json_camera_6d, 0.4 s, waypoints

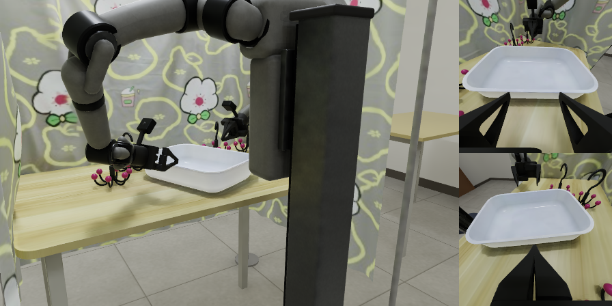R -22 -55 1332, -56 60 -57, -76 -10 64, 0. L -196 19 1078, 57 12 81, 81 10 -58, 87. Camera 392, 0 -97 -25
{"right": {"position": [-0.022, -0.055, 1.332], "rotation": [-0.326, -0.790, -0.519, -0.765, -0.103, 0.636], "gripper": 0.000}, "left": {"position": [-0.196, 0.019, 1.078], "rotation": [0.146, -0.988, 0.039, 0.806, 0.097, -0.583], "gripper": 0.087}}

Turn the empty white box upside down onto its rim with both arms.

{"right": {"position": [-0.016, -0.039, 1.319], "rotation": [-0.291, -0.876, -0.384, -0.734, -0.053, 0.677], "gripper": 0.000}, "left": {"position": [-0.196, 0.019, 1.078], "rotation": [0.147, -0.988, 0.037, 0.805, 0.098, -0.586], "gripper": 0.088}}
